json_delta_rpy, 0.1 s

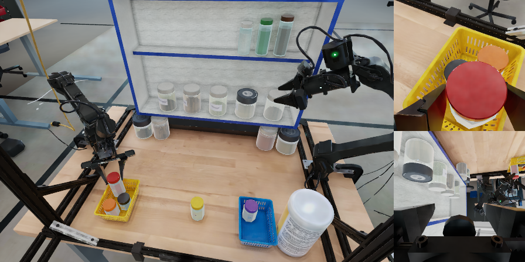R 58 -252 349, 23 83 -50, -96 27 0, 80. L -189 292 106, -66 -38 -65, -50 87 0, 47. Camera -604 -89 740, 74 14 -66, 16 -99 -2

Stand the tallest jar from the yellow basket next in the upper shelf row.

{"left": {"position": {"x": 0.0, "y": -0.3, "z": 17.6}, "grip": 0.34}}
